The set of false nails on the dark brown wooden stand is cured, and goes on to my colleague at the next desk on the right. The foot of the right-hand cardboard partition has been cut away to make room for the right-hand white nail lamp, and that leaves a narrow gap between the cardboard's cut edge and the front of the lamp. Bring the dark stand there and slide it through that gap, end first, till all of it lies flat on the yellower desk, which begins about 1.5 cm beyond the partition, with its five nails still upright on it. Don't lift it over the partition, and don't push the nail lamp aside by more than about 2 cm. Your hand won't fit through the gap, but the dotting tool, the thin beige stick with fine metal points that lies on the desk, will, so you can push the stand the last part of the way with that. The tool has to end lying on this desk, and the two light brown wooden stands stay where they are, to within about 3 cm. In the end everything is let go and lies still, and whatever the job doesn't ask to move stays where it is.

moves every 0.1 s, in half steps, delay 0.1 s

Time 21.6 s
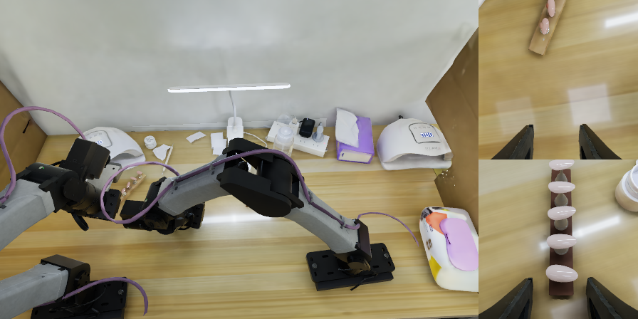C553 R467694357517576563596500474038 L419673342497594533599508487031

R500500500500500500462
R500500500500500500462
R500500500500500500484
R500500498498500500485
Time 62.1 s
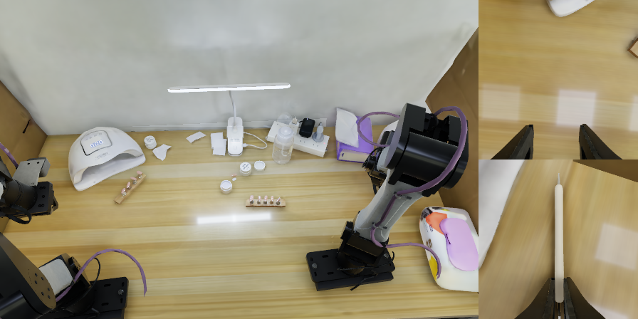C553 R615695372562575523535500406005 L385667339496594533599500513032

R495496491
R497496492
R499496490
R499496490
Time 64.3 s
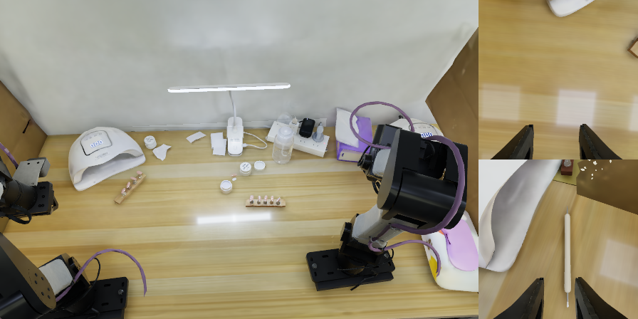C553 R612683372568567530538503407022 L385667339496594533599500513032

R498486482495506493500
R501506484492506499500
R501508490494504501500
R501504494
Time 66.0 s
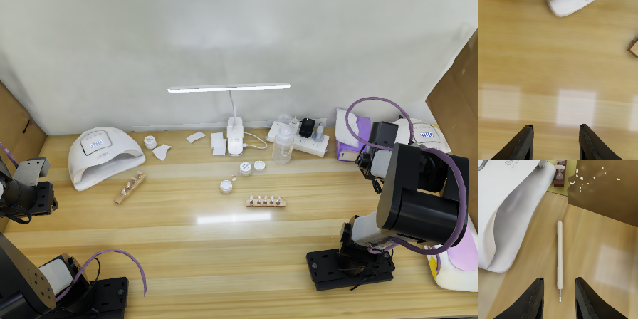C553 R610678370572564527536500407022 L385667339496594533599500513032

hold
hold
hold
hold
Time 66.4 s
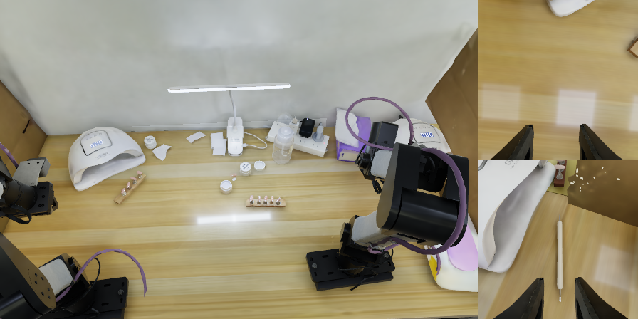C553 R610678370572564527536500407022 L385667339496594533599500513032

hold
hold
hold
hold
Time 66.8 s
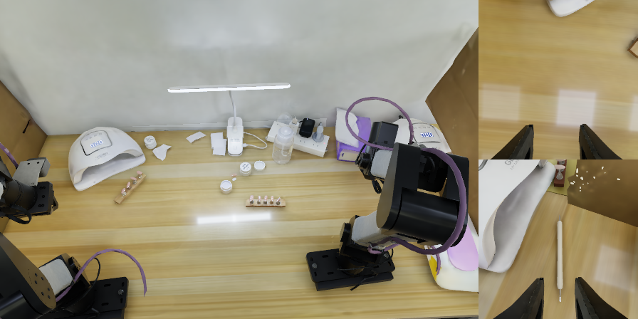C553 R610678370572564527536500407022 L385667339496594533599500513032

hold
hold
hold
hold
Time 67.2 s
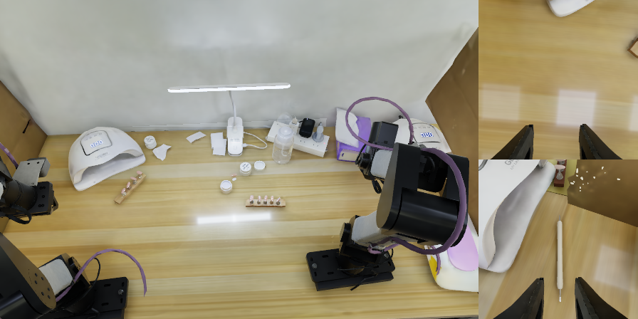C553 R610678370572564527536500407022 L385667339495594533599500513032

done
